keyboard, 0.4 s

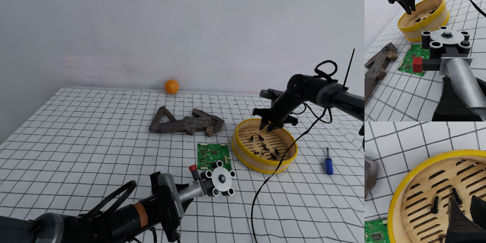R 332 431 448, 0 97 23, 96 7 -27, 20. L 26 421 186, 74 41 54, 35 45 -82, 29. Camera 512, 3 68 74, 100 -4 0

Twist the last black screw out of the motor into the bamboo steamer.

R> a62 r12 s81 e16 j5 x1 L> x29
